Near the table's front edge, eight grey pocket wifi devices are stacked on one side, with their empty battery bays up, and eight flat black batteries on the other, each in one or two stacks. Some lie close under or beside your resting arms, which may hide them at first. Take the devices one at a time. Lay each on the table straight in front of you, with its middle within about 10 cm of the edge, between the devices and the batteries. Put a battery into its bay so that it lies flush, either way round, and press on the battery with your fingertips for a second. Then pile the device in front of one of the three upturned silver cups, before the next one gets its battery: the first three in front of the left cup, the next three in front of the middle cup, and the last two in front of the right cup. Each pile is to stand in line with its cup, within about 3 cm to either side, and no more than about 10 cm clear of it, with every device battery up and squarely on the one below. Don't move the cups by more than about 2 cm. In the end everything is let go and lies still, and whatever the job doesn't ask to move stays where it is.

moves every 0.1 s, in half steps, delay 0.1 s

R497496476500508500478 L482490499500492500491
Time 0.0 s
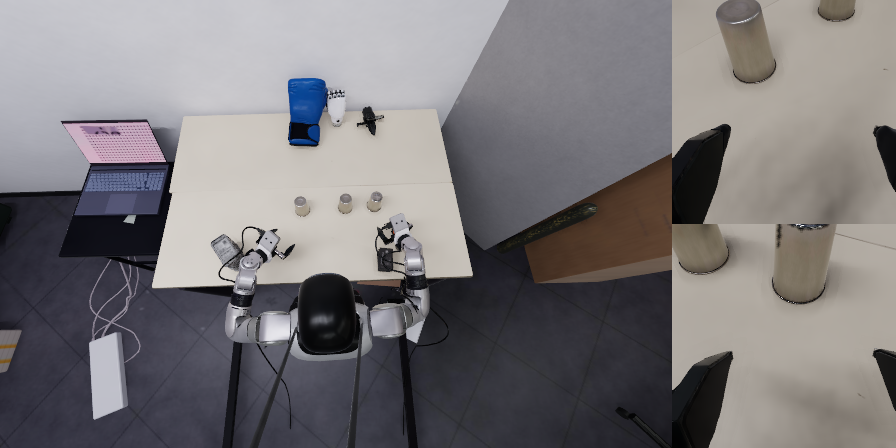C570 R544734340468558575591498541082e559713262 L450728323550551570579506439082e423710247

R494492454500516502478 L466480498500486500491
R491482438502528502488 L450472498498472498495
R491476434502534502500 L446468500498462498500
R493476430500540500500 L444468497496456496500
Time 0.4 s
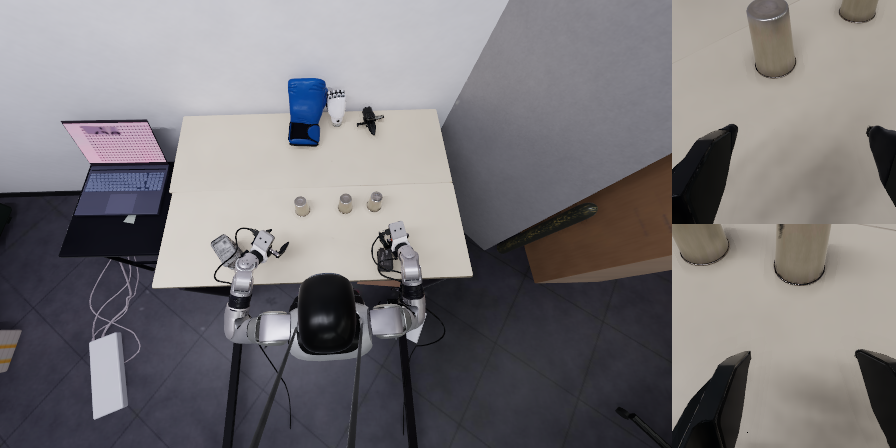C570 R543734332476558578595499530061e555717257 L444725323542551575586506449074e423710247

R495478428500540500500 L444470495496456496500
R497480424498540500500 L442470495496456498500
R499482422498540498500 L440474493496454498500
R493486440498528500500 L440480491496454498500
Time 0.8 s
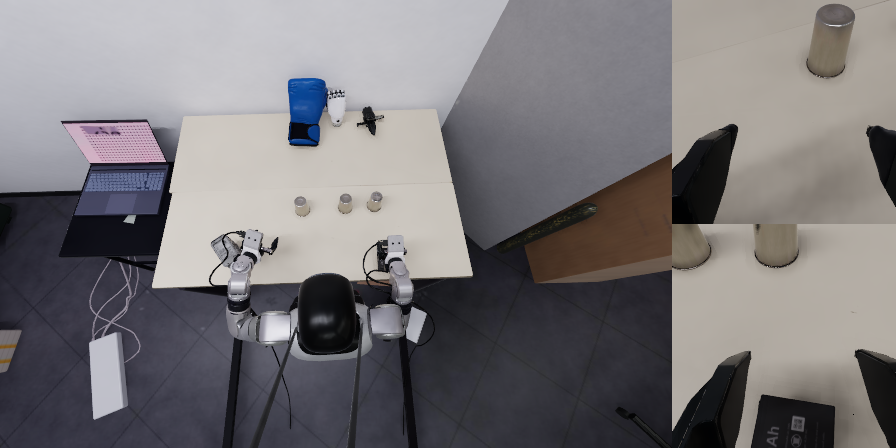C570 R543730320499558581600499503061e545723252 L434719323521551583596504474074e425711249

R482484457500514504500 L440484489496456496500
R487506475 L439488485494456498500
R488526489 L437490485494456498500
R490520500 L445494484494458496500
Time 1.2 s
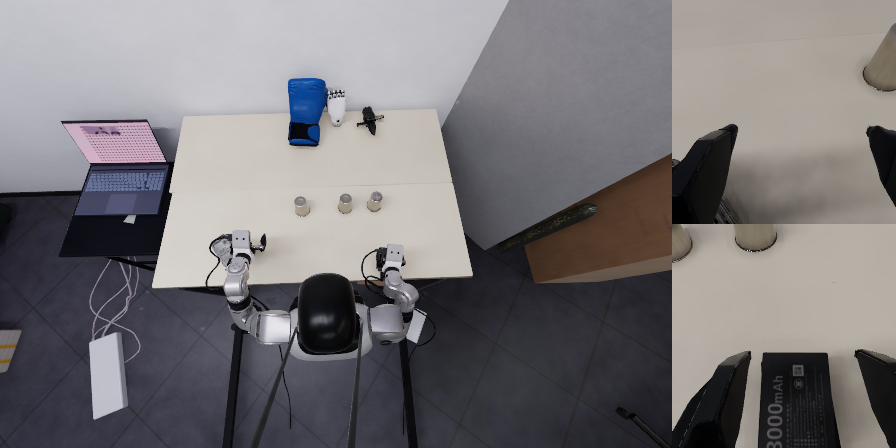C570 R543730312507560580600499491061e545722246 L422716321496553585600503503074e427713254

R486502507506496502500e521486481 L449494486496460494500
R490496502e526486491 L449496486496460494500
R490502498 L447498486496460496500
R486506497 L445498484496458496500
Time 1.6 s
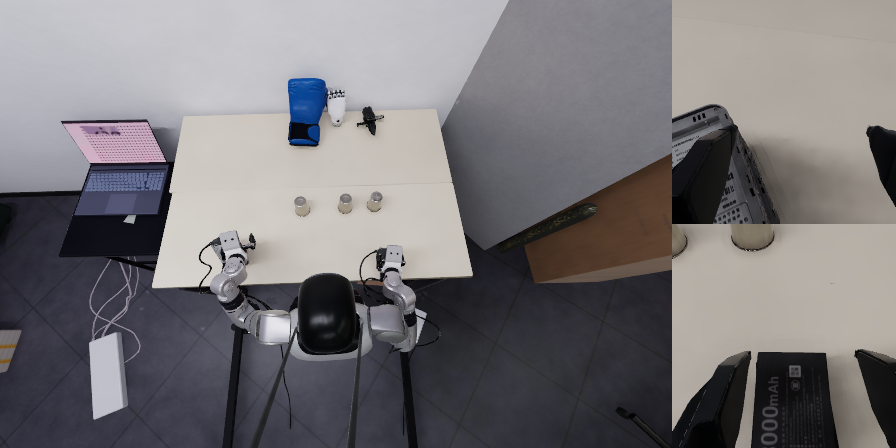C570 R543731313508557582600498492061e550720241 L411715319474555579595502530074e426712255

R492508496 L445500484498458496500e485488487
R496506496e516490493 L447498484498458496500e479482481
R498504496e520488493 L447498484498458496500
L464498490498470494500
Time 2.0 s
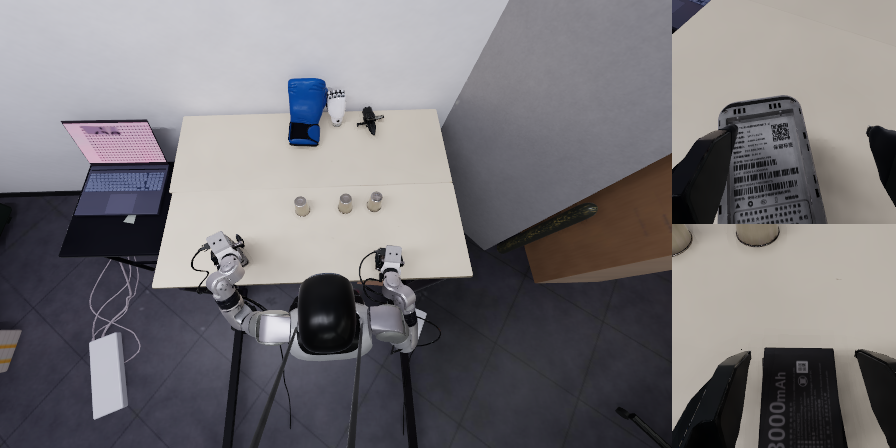C570 R542732313507558581600499493061e550719240 L400715315454557569584501555074e424710253

L474496491498478498500
L488494495498490500500e486486491
L496496500e488488489
hold
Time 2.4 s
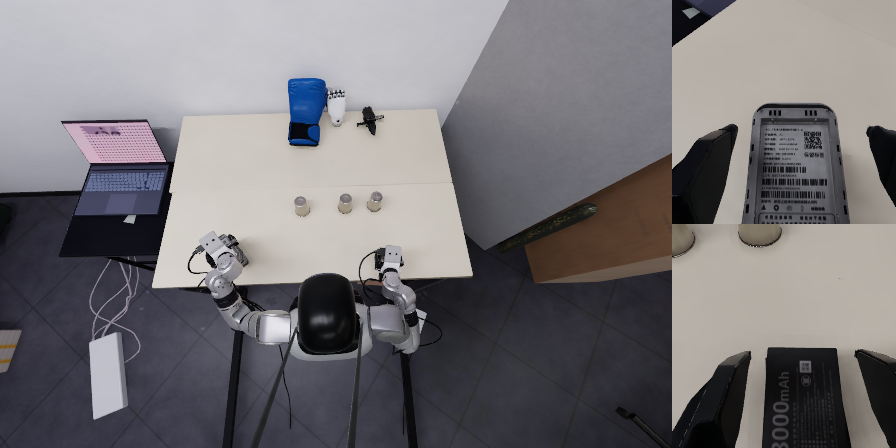C570 R542732313506558581600500493061e552718240 L396715313446558561576501566074e423709254

L506500504
L504500502
hold
hold
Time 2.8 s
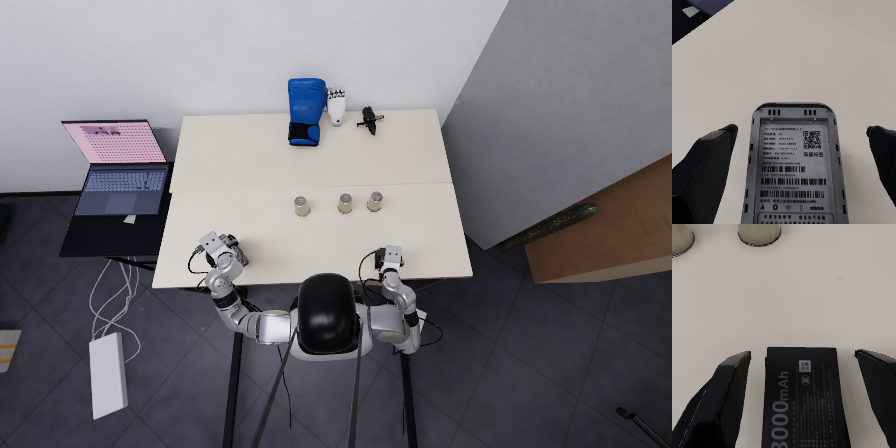C570 R542732313506558581600500493061e552718240 L396715313447558561576500565074e422708253

hold
R500520500502504500500 L492530506502504502500
R500542502502506500500 L484560509502506502500
R504532504504508498500 L480548503
R502510506 L484518501502498506500
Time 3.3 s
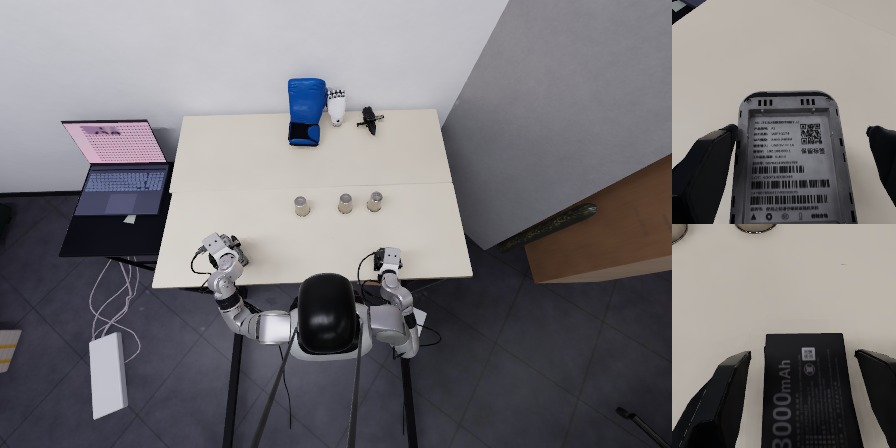C570 R541736312507559580600501490061e551718237 L396721314450559564578499562074e424711251

R500498504 L496502502
hold
R500498502 L500500498500500502479
Re514492501 L500500500500500502479
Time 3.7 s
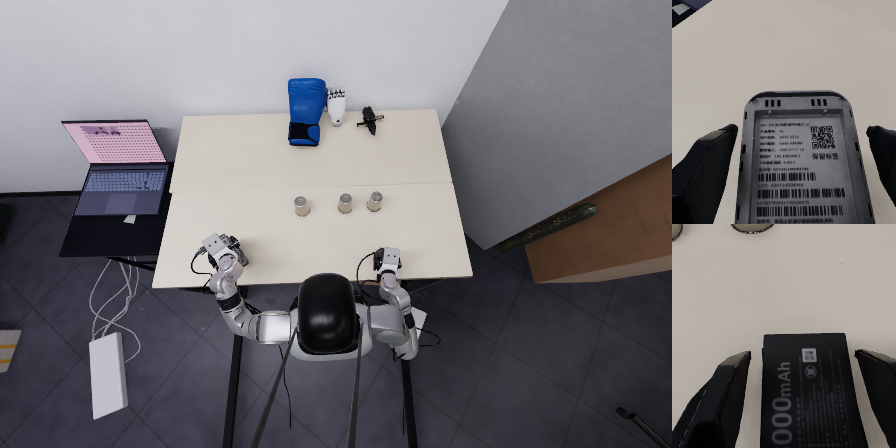C570 R541737313508558581599500490061e550718236 L395722315449557564578500563069e425711250

R500498500500500500477e514492501 L498500498500500502488
R498498500500500500477 L498500500500500500490
R498500500500500502487 L500500500500500500490
R500500500500498500490 L500500498498500500490
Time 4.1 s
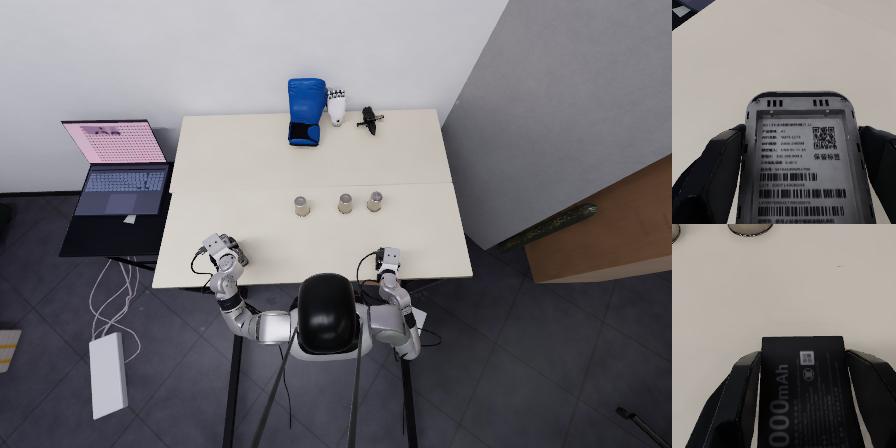C570 R542737313509557581599500489048e551717236 L394722315448557564578501563063e425711250

R500500500500498500490
R500500500500500500490
R502484500 L500474500
R502468500 L500446500
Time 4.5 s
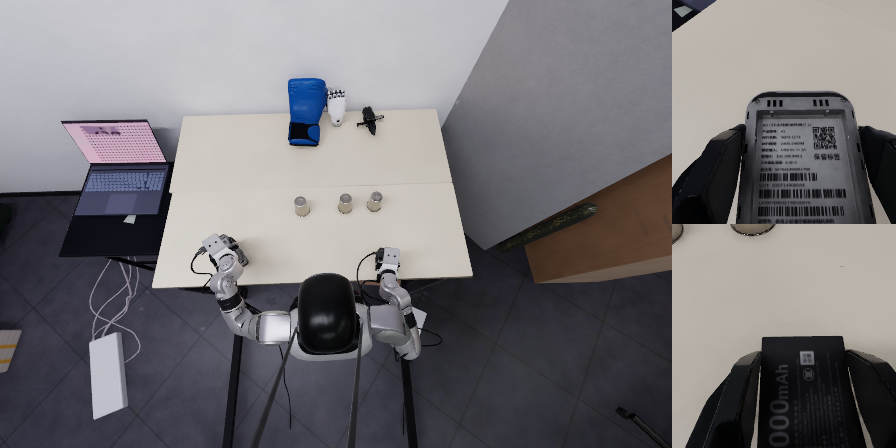C570 R542737313508558581599500490048e552717236 L394722314448557563578502563063e424711251

R500470500 L529446521502506498490
R500482498 L558464537502514498490e491482530
R502494498 L608502537500522498490e509506514
R502494500e514490501 L641526530498528498490
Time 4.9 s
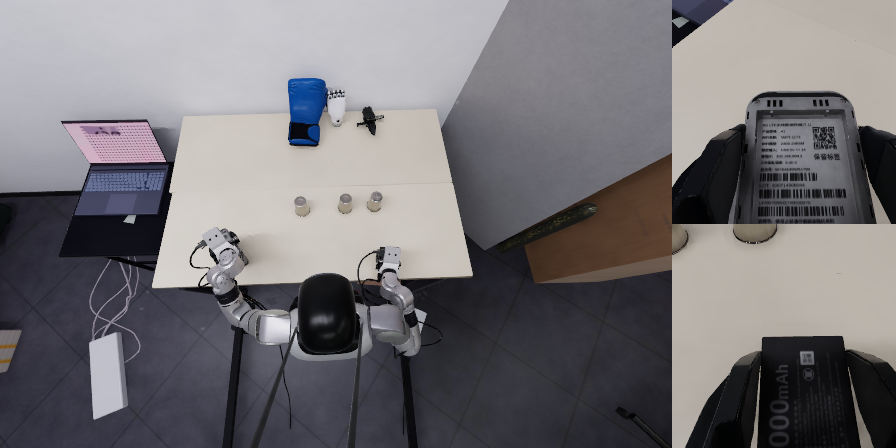C570 R541733313508558581599500490048e552718239 L400714318450557565580502560063e424709256

R502496502e516490501 L661542523500530496490
R498496502 L659548515500530500490
L658548511502530502490
L652550505502528504490e566540493
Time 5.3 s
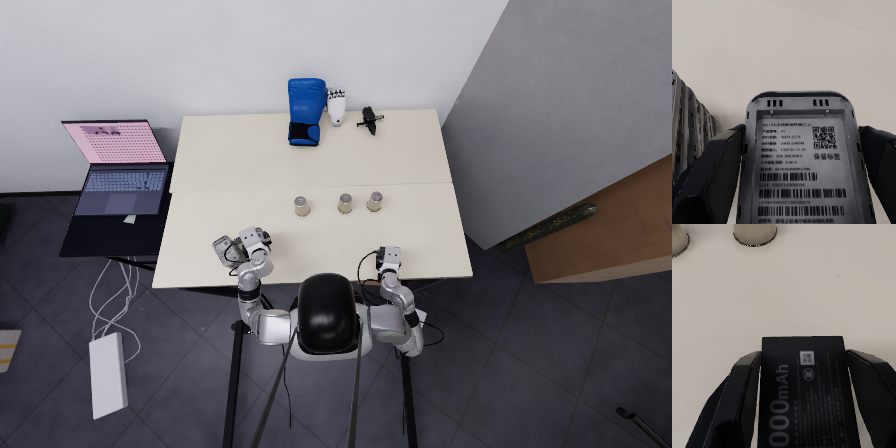C570 R542733313508558581599500490048e554717238 L427722322464559572589499545063e433716257

L652550505502528504490e567534489
L654552503504530502490
Re516488501 L656554501504530502490
Re518488501 L656554497502530502490
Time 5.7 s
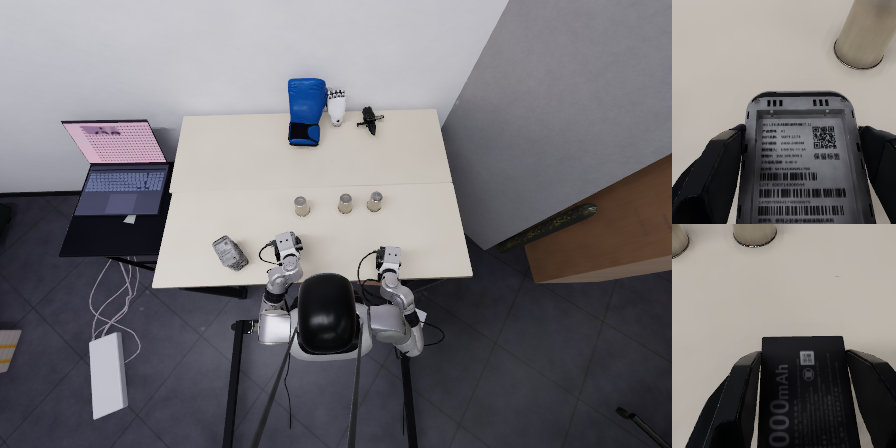C570 R542733313509557581599500490048e554716238 L454733322476559577596500529063e445722255

L659556487502530502490
L659558475502532500490
Re508494500 L605536479504520500490e535504488
L571520481504514500490e525502489
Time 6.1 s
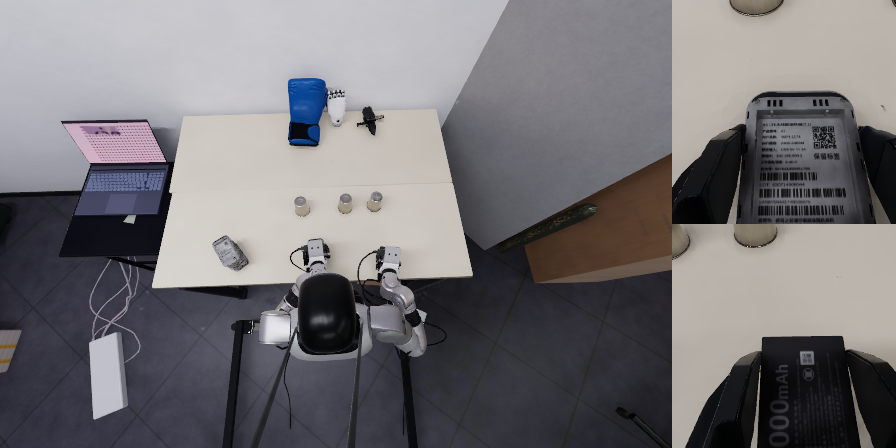C570 R542733313508557582599500490048e556715238 L478743319488559580599502514063e453724254

Re508494500 L537506490504508498490e508500498
Re504498500 L526500493502506496490e498500506
L535504490502508496490
L534502492502508496490
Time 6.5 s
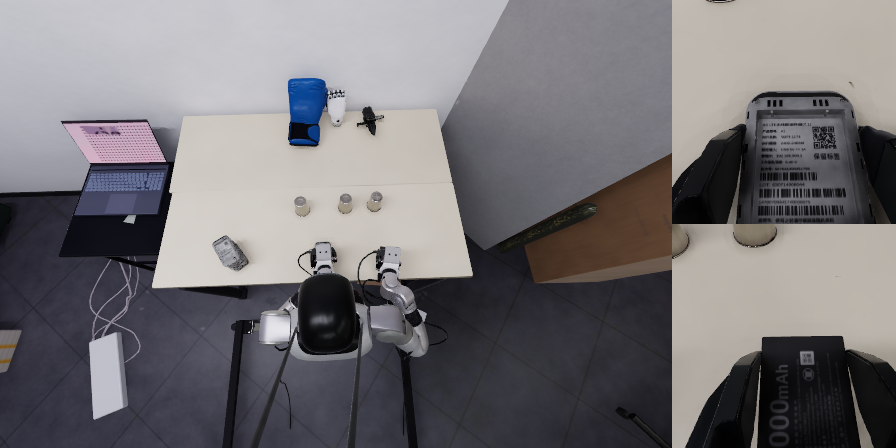C570 R542733313508557581599500490048e557715238 L483746318490558581599503510063e455725253

L528498493502506496490
L518492499
L516492499
L516492499
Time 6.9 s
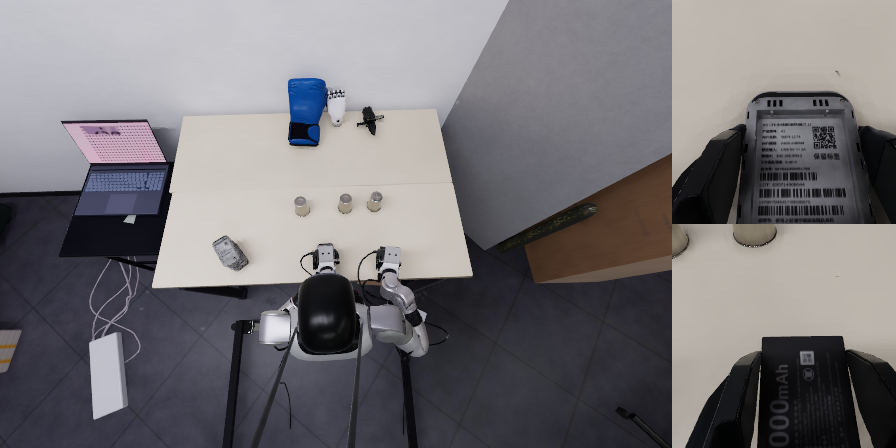C570 R542733313509557581599500490048e557714238 L485747317492559580600502508063e455724253

L514492499
L510494500
L506494500
L504496500
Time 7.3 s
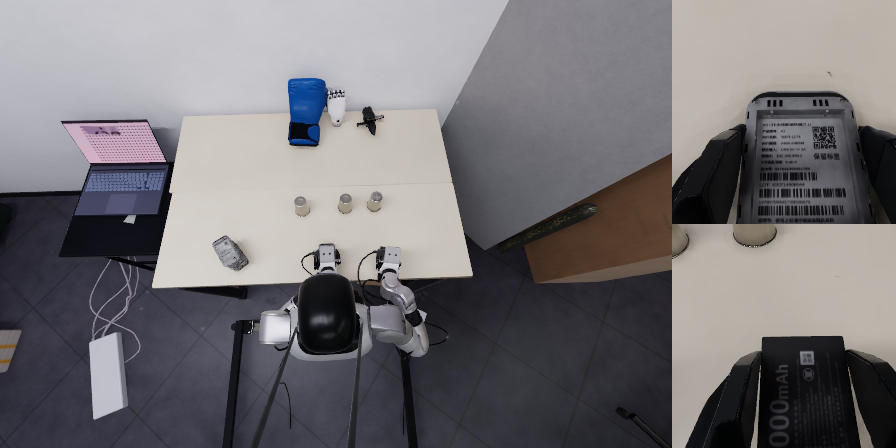C570 R542733313509557581599500490048e557714238 L487746316493558581600501508063e455725253

L504498500
hold
hold
hold
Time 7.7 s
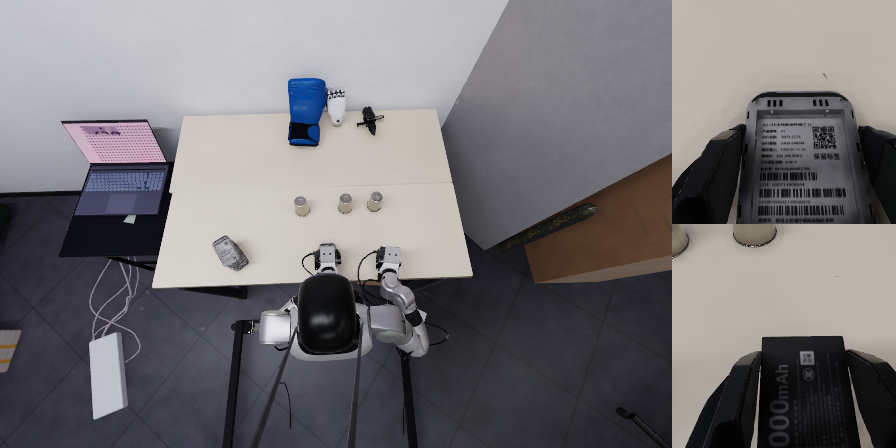C570 R542733313509557581599500490048e557714238 L487746316494558581600501507063e455725253

hold
L498510500
L496520502500498498490
L496518502
L494512498
L496506498500498502514
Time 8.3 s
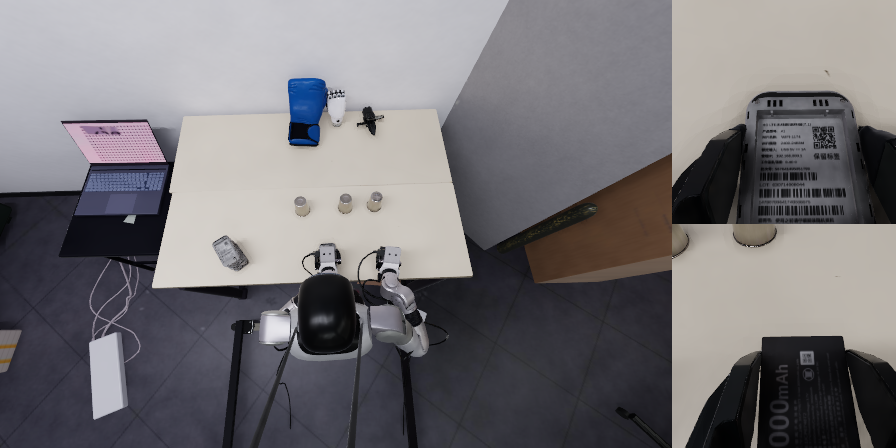C570 R542733313509557581599500490048e557714238 L487748317494558582600499508063e455725253

L496506496498500502511
L496506498498500502507
L498504496
L498504496
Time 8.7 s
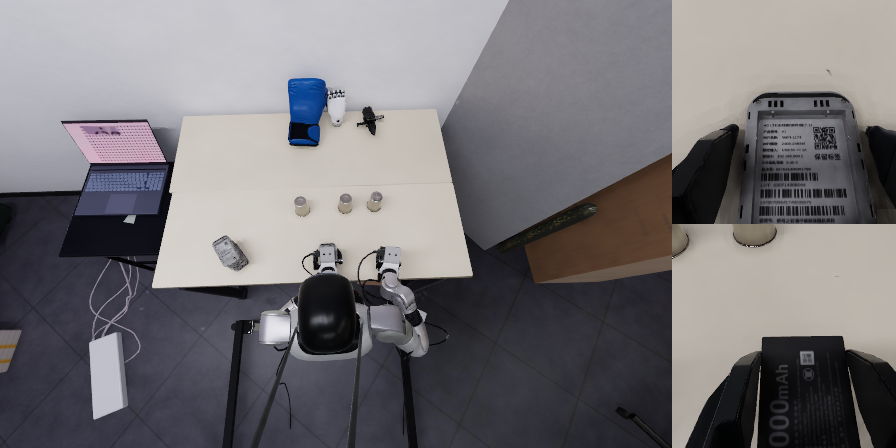C570 R542733313509557581599500490048e557714238 L487748317493557582600500508073e455725253

L498504498
L498482500
L498460500
R468492501500494502490 L470450503500502500500
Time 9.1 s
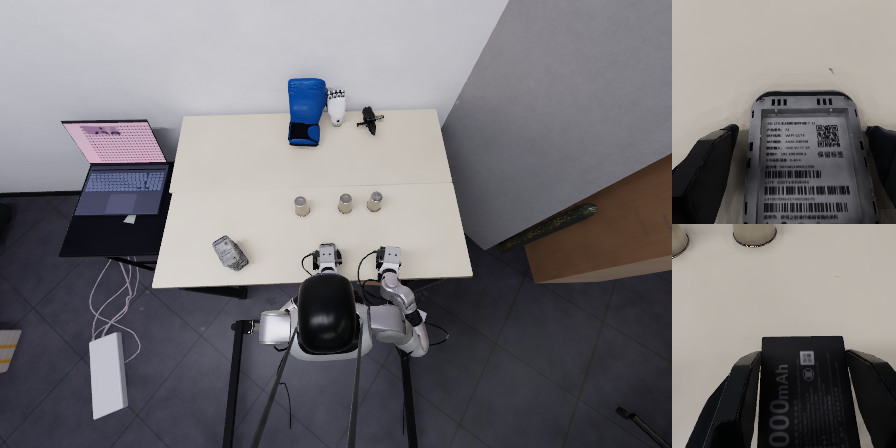C570 R542733313509557581599500490048e556715239 L486747317493558581600501508073e454724253

R436484501500488504490 L446452506500508498500
R384496499502478508490e470530543 L401446510502512500500
R354516493499472512490e450536538 L379434513500516498500
R340530493502476510490 L365428514500516498500
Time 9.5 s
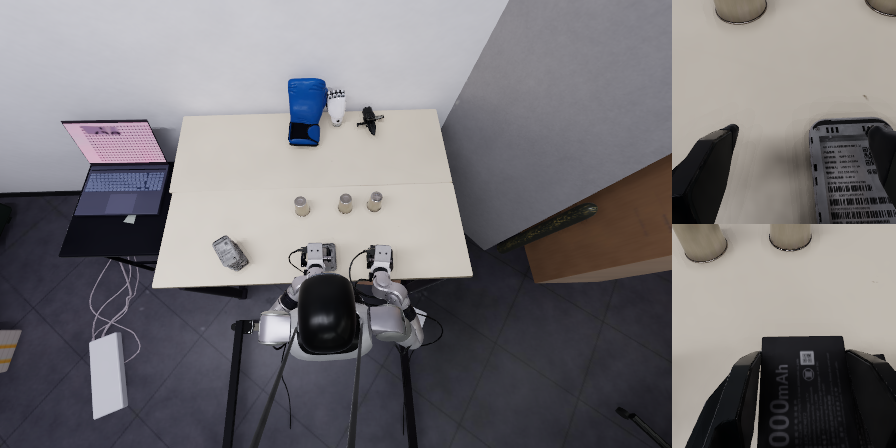C570 R529731313500557582600504497048e552718244 L474739318495558581600502504073e446723253

R340536497502480506490 L363426514500518496500e396446493
R338542497500488500490 L395440511502514494500e422452491
R394530495500492498490e443516525 L444464505502506494500e462474492
R448514494500494496490e483504517 L482482505e488490499
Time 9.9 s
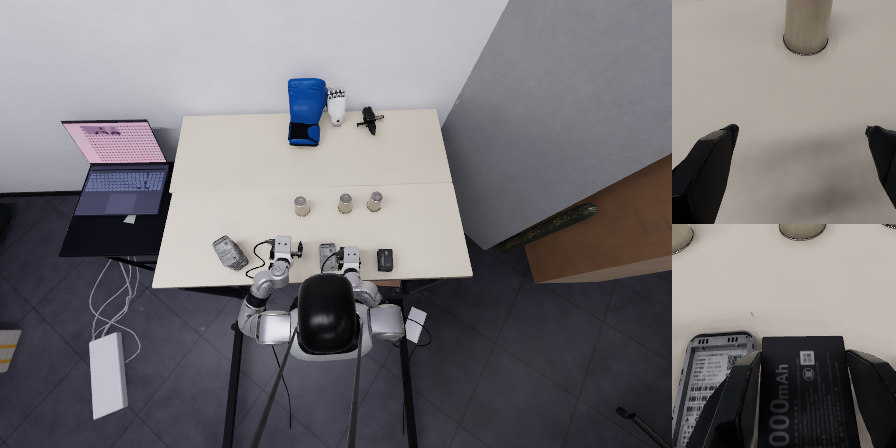C570 R502737313489557582599509507048e540724249 L453728320503558581600502494073e430715252

R490502496e513498515 L492492504e498498502
R488494497e509498514 L492496504e498498502
R488496497e511498515 L492496504e498498502
R432512499 L474488505500500500500
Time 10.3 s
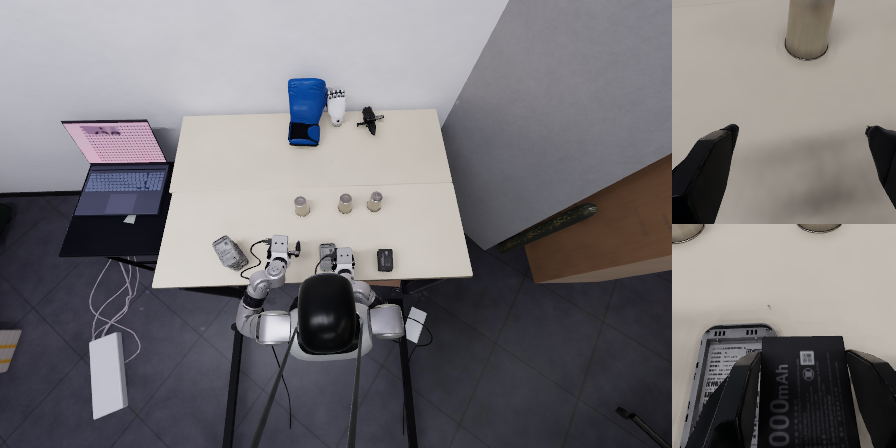C570 R500739313491557582600506507048e538725252 L452727320505558581600500494073e428714252

R436514499e463504520 L474488505e484486499
R462510498e481502519 L484492503e490492500
R480512499
R478506501e491500514 Le500500500
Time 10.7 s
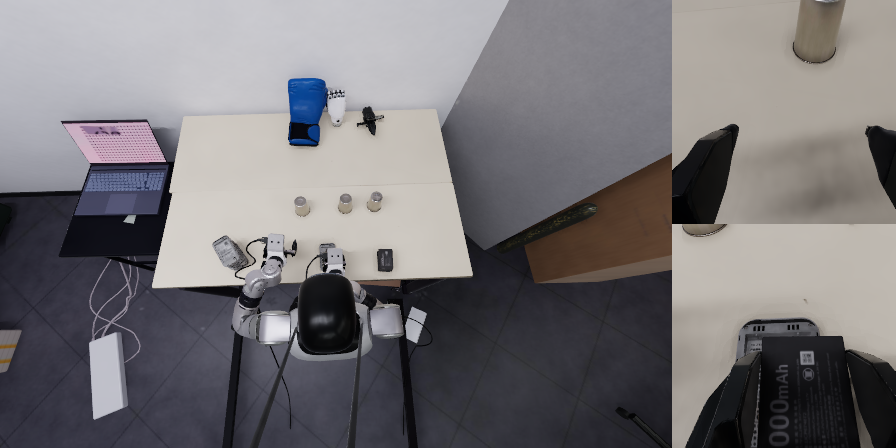C570 R491741313489557581599507508048e534725255 L449726320505558581600500493073e427713252

R486504499e499498516 Le500500500
R480506501
R480506499
R486504499
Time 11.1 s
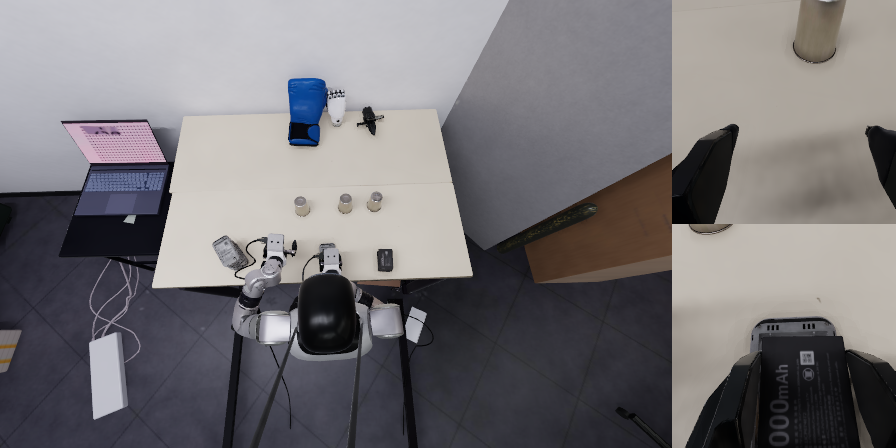C570 R488742313489557581599507508048e533725257 L449726320505558581600500494073e427713252

R498498502
R498496504
R500494504
R498494504
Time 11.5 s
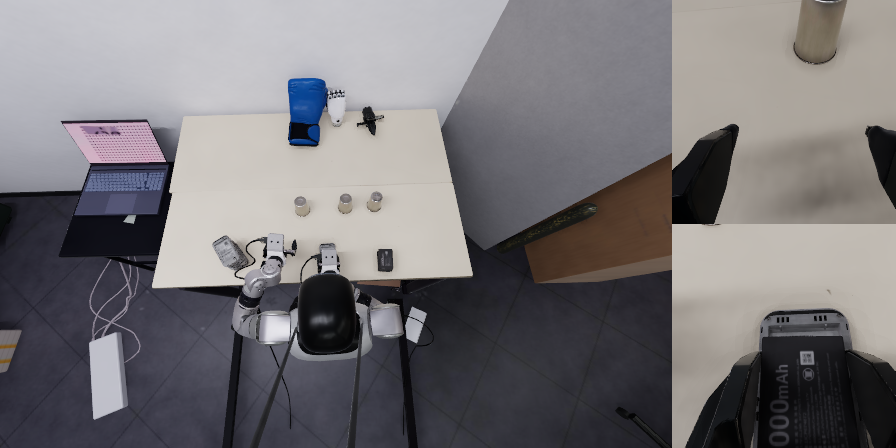C570 R487743313489558581599507508048e532725257 L449726320505558581600500494073e427713252

R500496502
hold
hold
hold
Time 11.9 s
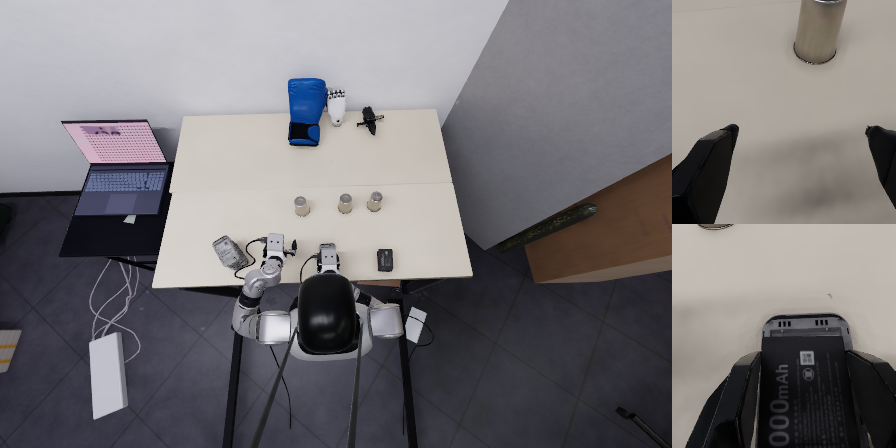C570 R487743313489557582599507508048e532725258 L449726320505558581600500494073e427713252

R497500518504502502490
R492500536508504502490
R495504528506504500490
R501506514
R506506500
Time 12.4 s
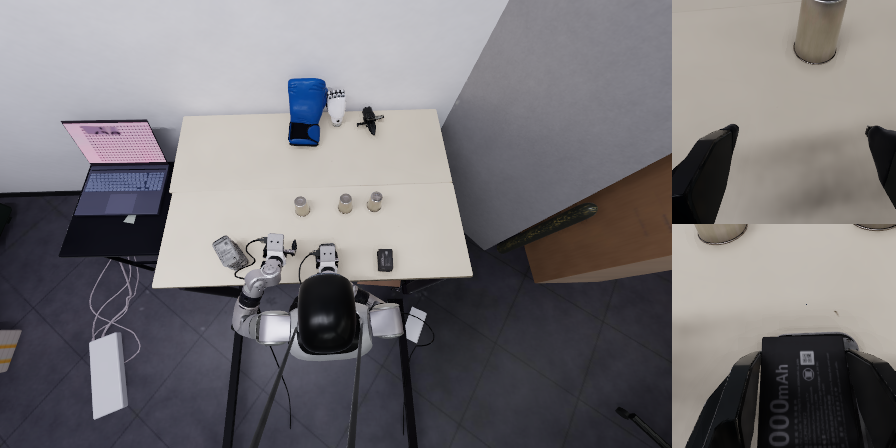C570 R486743317489554584599507508048e531725260 L449726320505558581600500494073e427713252

R508506494
R510508492
R508506490
R508504490
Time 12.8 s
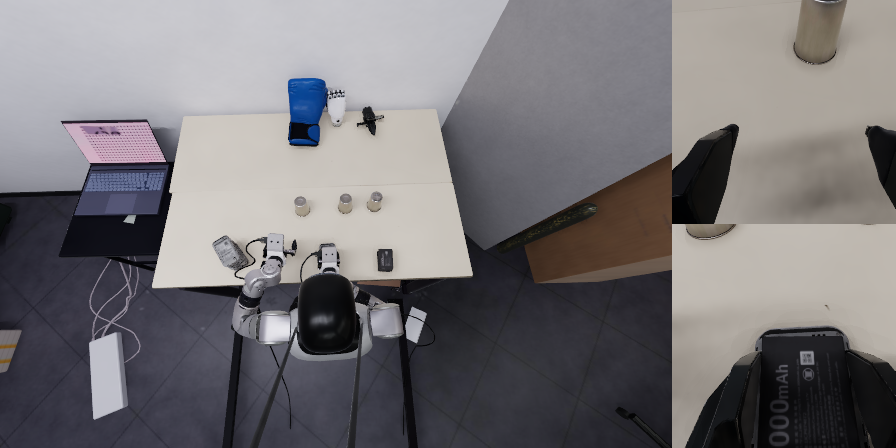C570 R487744316491554583600507506048e532725259 L449726320505558581600500494073e427713252

R508504490
R504502494
R502502496
R502502498500500500514
